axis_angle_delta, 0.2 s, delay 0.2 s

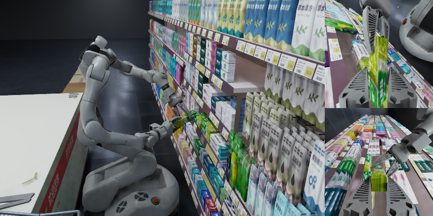R 336 -21 673, 72 69 1, 2 -4 100, 56. L 390 33 673, 45 -49 -75, -52 54 -66, 78. Camera -47 -1754 1419, 14 93 -34, 99 -15 0

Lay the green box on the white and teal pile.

right position: 0.0 0.0 0.0; rotation: -0.65 0.76 -0.06 0.2; gripper: 4.8
left position: -1.9 2.1 3.2; rotation: 0.63 -0.78 0.00 0.1; gripper: 8.5
